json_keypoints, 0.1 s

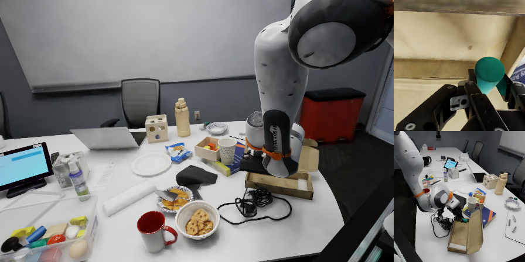R 491 -21 78, 29 -41 -86, 82 58 0, 31. Camera 12 591 615, 77 -49 -42, -56 -82 -8
{"arm": {"points": [455.7, 28.6, 182.0, 470.1, -35.4, 78.4, 511.5, -6.3, 78.5]}}

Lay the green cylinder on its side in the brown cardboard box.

{"arm": {"points": [455.9, 27.8, 177.5, 482.3, -27.5, 73.9, 498.7, -16.0, 73.9]}}
